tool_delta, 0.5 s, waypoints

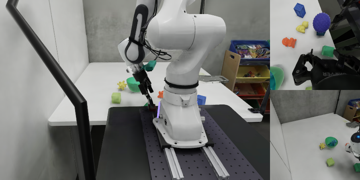R 93 458 977, 47 88 -10, -25 2 -97, 87. Camera 555, 0 40 92, 100 0 0

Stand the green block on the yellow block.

R469534518486492525500
